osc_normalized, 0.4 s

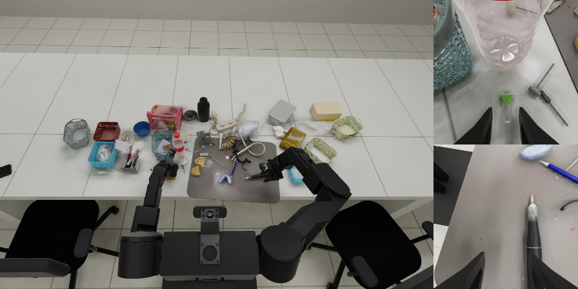R 440 -286 83, -9 50 -86, 99 17 0, 45. L 538 200 19, 58 -22 -78, -36 -93 0, 27. Camera -140 4 1212, 57 -3 -82, -2 -100 3

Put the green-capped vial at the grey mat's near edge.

[0.000, 0.000, 0.000, 0.000, 0.000, 0.000, 0.09, 0.018, -0.003, -0.057, 0.001, 0.004, -0.001, 0.42]
